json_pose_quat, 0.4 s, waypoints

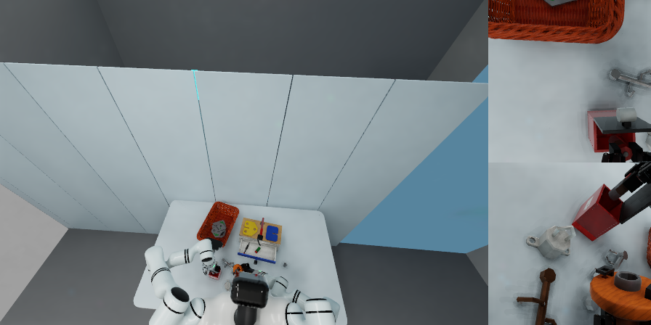R 249 22 56, 36 57 -74, 84 14 52, 30. L 221 186 109, 0 0 -100, -23 -97 0, 17. Camera -67 14 1340, 68 2 -73, 5 -100 2
{"right": {"position": [0.249, 0.022, 0.056], "rotation": [0.021, -0.548, -0.754, -0.361], "gripper": 0.030}, "left": {"position": [0.221, 0.186, 0.109], "rotation": [0.001, -0.993, 0.114, 0.000], "gripper": 0.017}}

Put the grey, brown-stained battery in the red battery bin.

{"right": {"gripper": 0.001}, "left": {"position": [0.221, 0.184, 0.058], "rotation": [0.001, -0.993, 0.115, 0.002], "gripper": 0.000}}
